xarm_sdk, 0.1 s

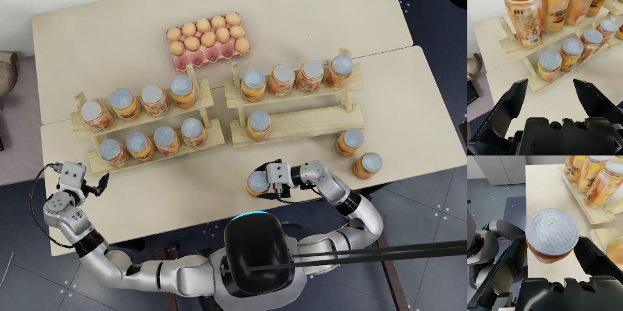R 208 -56 114, 6 84 -54, 100 -8 0, 64. L 302 361 172, 69 -38 -62, -48 -88 1, 74. Camera 12 48 1270, 24 -4 -97, -17 -99 0
right.set_servo_cartesian([208.0, -56.3, 114.4, -179.6, -57.3, 85.2])
right.set_gripper_position(660)
left.set_servo_cartesian([301.8, 360.6, 172.4, 179.4, -51.7, -28.3])
left.set_gripper_position(767)

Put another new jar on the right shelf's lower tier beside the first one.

right.set_servo_cartesian([208.8, -56.4, 118.0, -179.5, -58.2, 85.2])
right.set_gripper_position(228)
left.set_servo_cartesian([301.8, 360.6, 172.4, 179.3, -51.6, -28.3])
left.set_gripper_position(770)
